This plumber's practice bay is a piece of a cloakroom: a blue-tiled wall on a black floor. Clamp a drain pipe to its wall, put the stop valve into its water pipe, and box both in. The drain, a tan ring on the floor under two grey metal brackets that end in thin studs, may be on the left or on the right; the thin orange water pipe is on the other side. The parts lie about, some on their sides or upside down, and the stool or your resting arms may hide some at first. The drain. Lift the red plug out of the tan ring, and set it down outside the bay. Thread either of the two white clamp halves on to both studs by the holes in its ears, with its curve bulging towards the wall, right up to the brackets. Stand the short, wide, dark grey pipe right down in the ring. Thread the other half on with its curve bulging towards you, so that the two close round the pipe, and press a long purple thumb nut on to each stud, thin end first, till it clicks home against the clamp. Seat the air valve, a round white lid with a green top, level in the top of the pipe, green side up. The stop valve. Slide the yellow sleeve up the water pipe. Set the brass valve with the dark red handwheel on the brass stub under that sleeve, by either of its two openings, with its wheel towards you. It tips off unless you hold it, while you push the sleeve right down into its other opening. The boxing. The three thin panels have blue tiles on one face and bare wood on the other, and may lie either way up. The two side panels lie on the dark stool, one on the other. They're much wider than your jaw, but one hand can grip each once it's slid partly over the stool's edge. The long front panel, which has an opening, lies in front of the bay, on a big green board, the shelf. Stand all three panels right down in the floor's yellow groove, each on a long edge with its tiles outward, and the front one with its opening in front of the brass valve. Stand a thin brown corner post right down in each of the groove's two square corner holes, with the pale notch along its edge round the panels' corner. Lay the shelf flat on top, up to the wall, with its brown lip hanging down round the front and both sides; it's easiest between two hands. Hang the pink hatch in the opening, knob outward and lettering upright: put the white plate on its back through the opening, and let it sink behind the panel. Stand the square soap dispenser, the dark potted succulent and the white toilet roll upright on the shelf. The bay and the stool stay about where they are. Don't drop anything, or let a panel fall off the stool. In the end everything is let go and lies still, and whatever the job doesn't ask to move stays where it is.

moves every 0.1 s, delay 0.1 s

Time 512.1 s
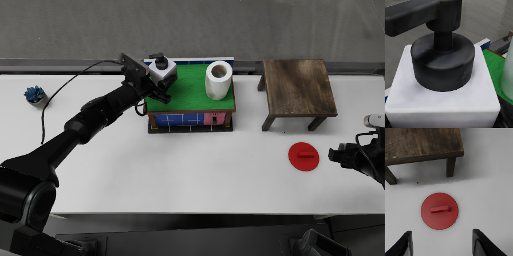C566 R590642300509579560599499486044 L481654360559534573578498438054

L528509496499503502490
L523509498499502502490
L513509502
L510512506499500502490
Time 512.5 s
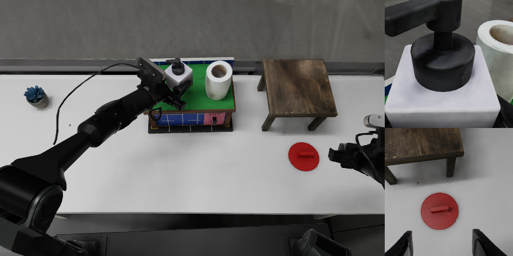C566 R590642300509579560599499486044 L491654357563534570574498433054

L508515508
L508517509
L508515508500500501490
L507513508
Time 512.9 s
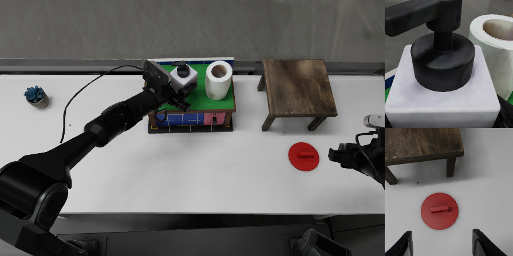C566 R590642300509579560599499486044 L493657357564535569574498433054

L507511507
L509509506
L510508506501502500490
L508506506
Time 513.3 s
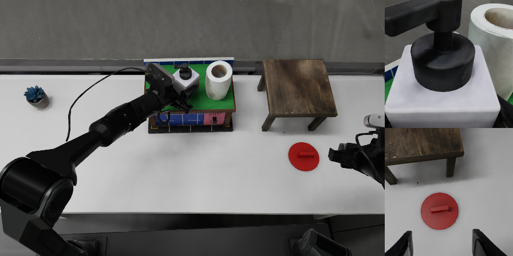C566 R590642300509579560599499486044 L495660357563536569574498433054

L505504505
L504503505
L503502505
L503502505
